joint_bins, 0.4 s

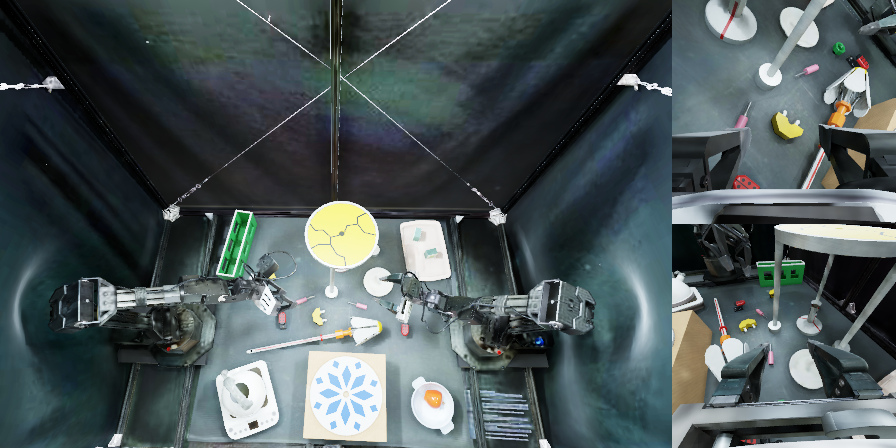R joints -20 -13 72 1 -39 -3, 117 -141 124, 33 88 -35, 94 -33 4, 56. L joints 17 -23 54 -18 11 -18, 83 131 143, 14 -72 -68, -67 -57 47, 56. Camera -204 -2 1250, 43 0 -90, 1 -100 1

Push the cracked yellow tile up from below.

123 153 125 132 72 129 214 133 124 126 142 104 65 213
